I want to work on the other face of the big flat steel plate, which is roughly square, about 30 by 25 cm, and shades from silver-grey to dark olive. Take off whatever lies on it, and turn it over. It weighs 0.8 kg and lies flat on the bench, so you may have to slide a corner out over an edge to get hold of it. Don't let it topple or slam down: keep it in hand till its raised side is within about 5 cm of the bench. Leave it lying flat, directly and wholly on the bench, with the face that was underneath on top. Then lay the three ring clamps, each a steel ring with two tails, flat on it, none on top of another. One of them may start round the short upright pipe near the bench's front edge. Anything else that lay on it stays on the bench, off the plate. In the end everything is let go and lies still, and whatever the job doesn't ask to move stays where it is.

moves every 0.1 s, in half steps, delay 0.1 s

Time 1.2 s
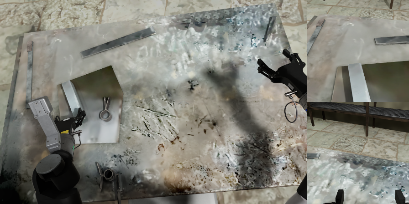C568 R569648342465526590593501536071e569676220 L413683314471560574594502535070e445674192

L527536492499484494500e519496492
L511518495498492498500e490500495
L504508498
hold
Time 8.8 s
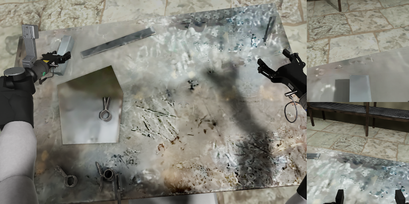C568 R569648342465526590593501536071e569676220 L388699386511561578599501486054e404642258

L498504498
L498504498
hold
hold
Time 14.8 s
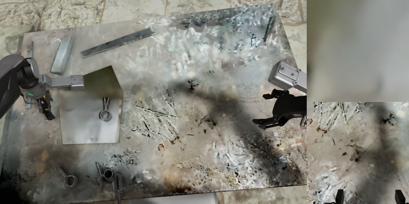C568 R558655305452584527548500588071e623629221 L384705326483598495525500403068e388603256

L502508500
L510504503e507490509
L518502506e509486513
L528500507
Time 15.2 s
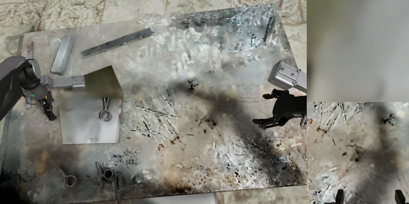C568 R558655305452584527548500588071e623629221 L385706327483599496525500403068e389603257

L537502508
L547502508500504500500
L552502507
L560502508500506498500
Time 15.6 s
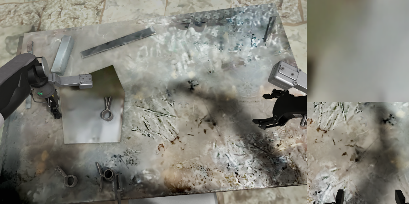C568 R558655305452584527548500588071e623629221 L391706328482598496525500403068e391602260

L500500500500500500500
L500500500
L484500497
hold
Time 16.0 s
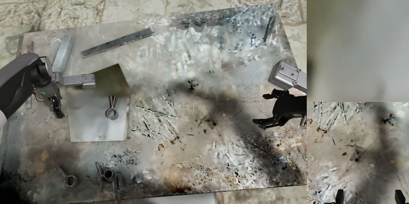C568 R558655305452584527548500588071e623629221 L392706329482598496525500403068e391602260

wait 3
L504498498
L508498499
L512496499
L516496501500502500500
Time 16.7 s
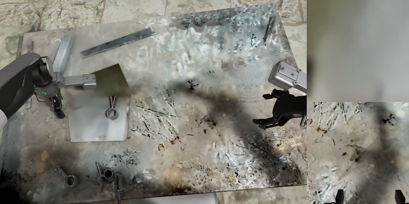C568 R558655305452584527548500588071e623629221 L393706328482598496525500403068e392602260

L524496504
L526496506
L531496509500504498500
L537498510
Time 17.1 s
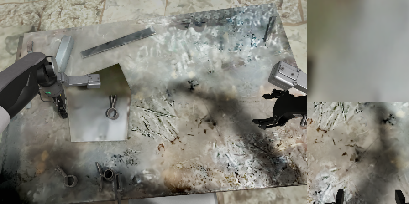C568 R558655305452584527548500588071e623629221 L397706329482598496524500403068e392602261

L543498510
L545500508
L549500509500504500500
L554500507e522492520
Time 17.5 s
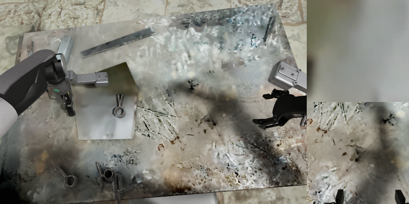C568 R558655305452584527548500588071e623629221 L405706331482598496523500403068e396602264

L556500507500504498500
L551498509500506500500
L551498511
L555500509
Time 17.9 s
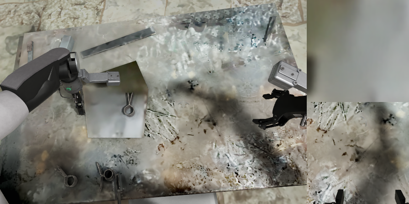C568 R558655305452584527548500588071e623629221 L414706332482598496521500402068e399601268

L556500507500504498500
L552500507
L554500507500504500500
L556502507500504500500
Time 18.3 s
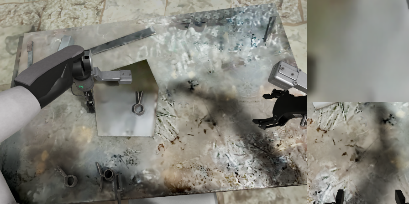C568 R558655305452584527548500588071e623629221 L425706333482598496519500402068e404602271

L556502507500504498500
L554500507500504498500
L552500507
L554500507500504500500
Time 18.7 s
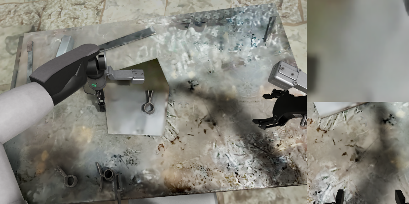C568 R558655305452584527548500588071e623629221 L434706334482598497517500401068e409603274

L554500507
L554500505500504498500
L554500505
L552500505500504500500
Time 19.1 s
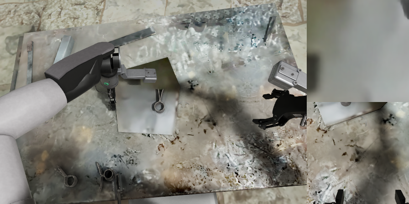C568 R558655305452584527548500588071e623629221 L444706336482598497515500401068e415604278

L554500505
L554502505
L554502503500504498500
L554500503
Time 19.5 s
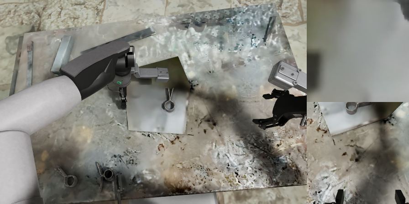C568 R558655305452584527548500588071e623629221 L454706337481598498513500401068e421605280

L554500503e543496512
L554500503500504500500e545496512
L548500504
L548500502
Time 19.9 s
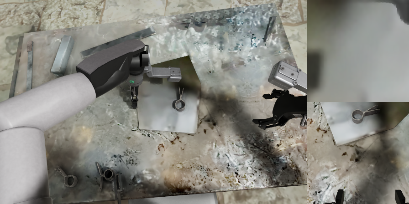C568 R558655305452584527548500588071e623629221 L464706337482598498512501401068e429605282

L536502501
L528502501498504498500
L512502499
L506500499
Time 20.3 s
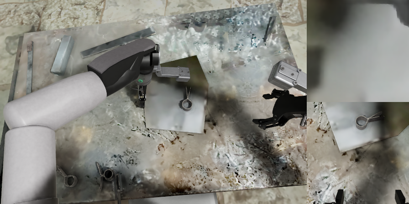C568 R558655305452584527548500588071e623629221 L470706338482598498510500401068e433606283

L498500498
L496500498
L496500498
hold
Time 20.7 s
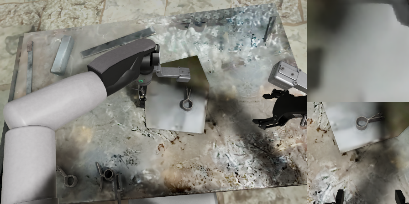C568 R558655305452584527548500588071e623629221 L470706338482598498510500400068e433605283

hold
hold
L496490500
L494478499
L496462500504496496500
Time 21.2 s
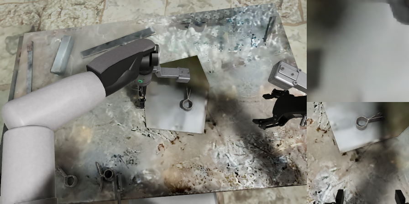C568 R558655305452584527548500588071e623629221 L469705337482598498509499400068e432605283

L498454498507494493500
L503454488510490481500
L508456481515486471500
L509468467520480458500
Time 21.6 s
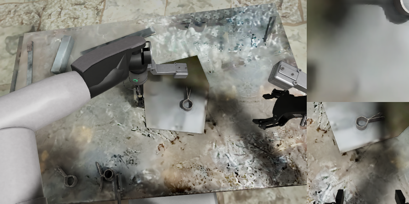C568 R558655305452584527548500588071e623629221 L470697335491600503515504401068e421603280

L516482457523478450500
L513494449523474446500e371580402
L517496447523474446500e390582389
L531498447518472454500
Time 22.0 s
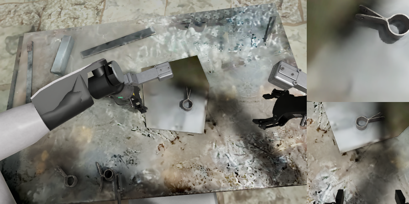C568 R558655305452584527548500588071e623629221 L473693329524595522534513407068e398614265

L549500446514468457500
L575500447507468465500
L587502448501466472500
L595498455498470480500
